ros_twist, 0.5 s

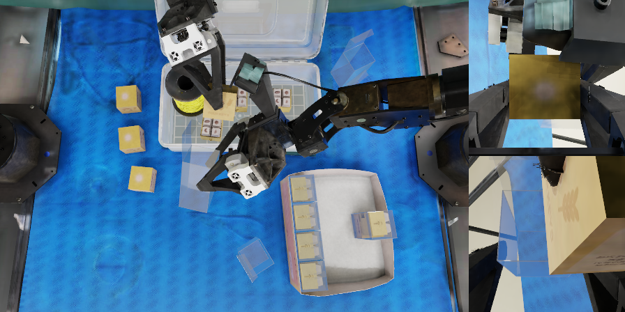R -62 44 195, -31 82 -48, 70 -15 -70, 50. L 41 34 255, -76 -39 -52, -59 6 81, 39. Camera -138 10 678, 20 0 -98, 1 -100 0

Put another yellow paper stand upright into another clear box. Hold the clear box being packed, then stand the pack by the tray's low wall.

right_twist: {linear: {x: 0.000, y: 0.000, z: -0.001}, angular: {x: 0.00, y: 0.00, z: 0.00}}
right_gripper: {position: 0.040}
left_twist: {linear: {x: -0.092, y: 0.037, z: -0.005}, angular: {x: 0.02, y: 0.02, z: -0.05}}
left_gripper: {position: 0.028}
